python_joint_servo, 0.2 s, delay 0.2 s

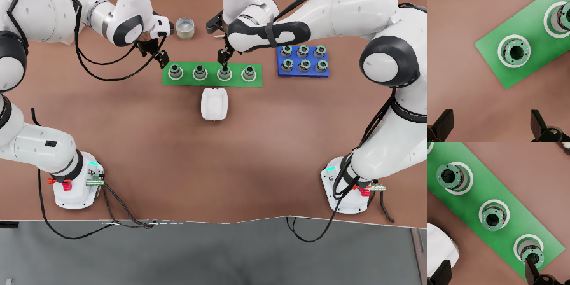R joints 22 25 26 -105 -11 125 7, 429 -71 154, -4 0 -100, 73 -69 -3, 85. L joints -11 5 -25 -135 3 139 -2, 418 242 144, 0 0 -100, -56 -83 0, 85. Camera -238 3 1142, 31 -1 -95, 2 -100 1
right.servo_j([0.386, 0.437, 0.451, -1.834, -0.187, 2.180, 0.125])
right.gripper.move(0.085)
left.servo_j([-0.189, 0.088, -0.433, -2.357, 0.053, 2.421, -0.043])
left.gripper.move(0.085)

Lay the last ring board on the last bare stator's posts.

right.servo_j([0.383, 0.430, 0.452, -1.838, -0.180, 2.161, 0.119])
right.gripper.move(0.086)
